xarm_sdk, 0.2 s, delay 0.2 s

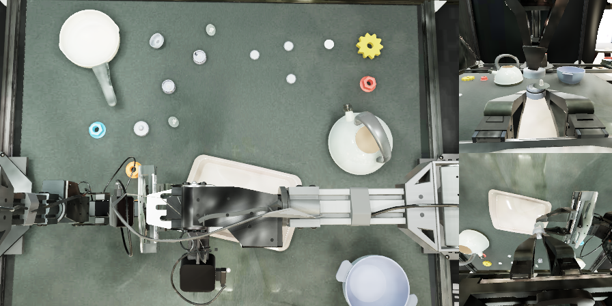R 3 37 145, -1 -2 -100, 0 100 -2, 8. L 1 42 96, 1 -100 8, -100 -1 0, 24. Camera 7 17 856, 11 -3 -99, 0 -100 3
right.set_servo_cartesian([3.1, 36.6, 144.7, -179.0, -0.7, 179.9])
right.set_gripper_position(135)
left.set_servo_cartesian([1.1, 42.3, 96.0, -1.3, -85.5, 91.9])
left.set_gripper_position(405)

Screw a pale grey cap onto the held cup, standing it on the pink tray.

right.set_servo_cartesian([1.1, 37.6, 144.8, -179.9, -0.8, 180.1])
right.set_gripper_position(0)
left.set_servo_cartesian([1.2, 42.3, 95.8, -1.3, -85.5, 91.9])
left.set_gripper_position(253)
